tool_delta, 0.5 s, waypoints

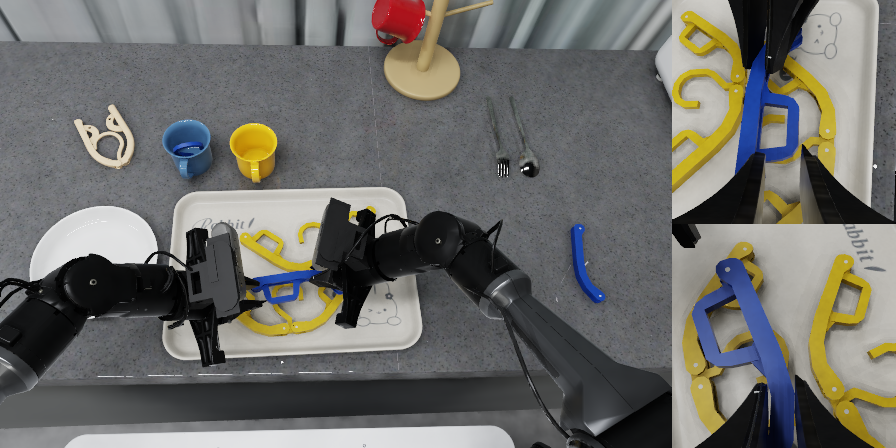R 16 668 263, -64 76 11, 19 2 98, 13. L -78 637 219, 65 72 26, 21 16 -96, 21. Camera 745, 5 89 46, 100 -6 0

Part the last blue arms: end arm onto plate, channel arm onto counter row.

R500500500500500500487 L509503520493504489501
